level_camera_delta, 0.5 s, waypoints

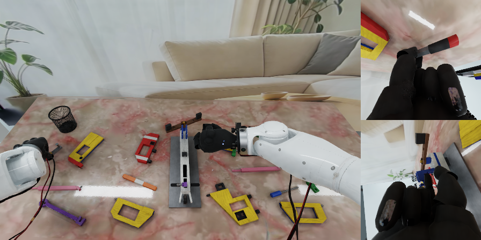R 85 554 439, -24 81 53, 96 29 -2, 16, tips 5 -143 185, 13 -157 180, -26 -133 97, -14 -131 88, 7 -125 77. L -501 649 419, 14 97 21, -83 0 56, 10, tips -34 140 189, -30 143 180, -41 124 94, -31 126 85, -12 122 85. Camera 689, 1 73 68, 100 -1 0

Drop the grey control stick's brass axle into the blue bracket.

R512502502499503500502t501500500i500501500r500500500 L500500500500500500490t500500500i500500500r500500500
